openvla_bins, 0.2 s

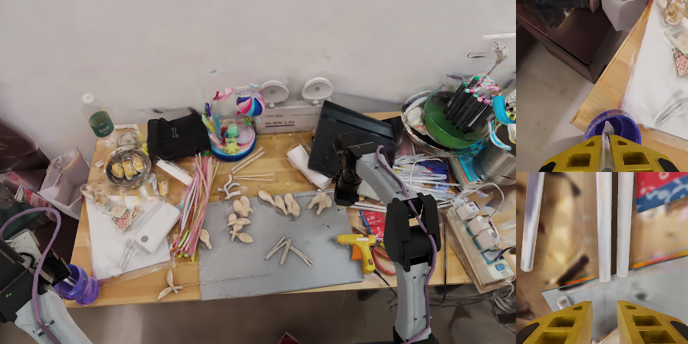R 255 78 1146, 0 49 87, -16 86 -49, 16. L -477 217 859, -33 2 94, 79 -54 29, 5. Camera 1061, 0 -50 -87

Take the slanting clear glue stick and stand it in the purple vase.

128 128 129 128 128 128 43 128 131 132 128 128 128 0
